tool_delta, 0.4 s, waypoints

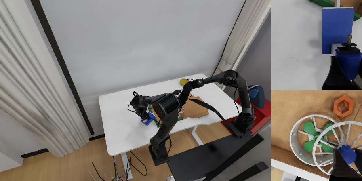R 347 885 733, -14 99 -5, 79 14 60, 25. L 51 807 581, 23 95 20, 70 -2 -71, 34. Camera 961, 0 69 73, 100 1 0

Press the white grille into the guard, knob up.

R504449503505501495487 L500499500498500500486
